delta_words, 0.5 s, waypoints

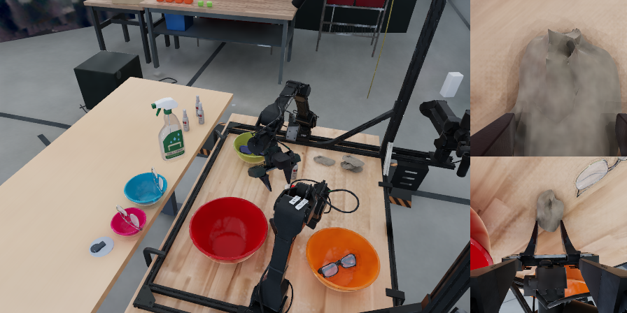R 154 826 844, 25 86 -45, 88 -1 47, 73. L 187 951 789, -31 78 54, 87 1 48, 47. Camera 981, 0 64 77, 100 0 0

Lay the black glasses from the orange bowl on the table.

R ccw 1 open 1 L right 1 near 1 tipaway 0 open 21
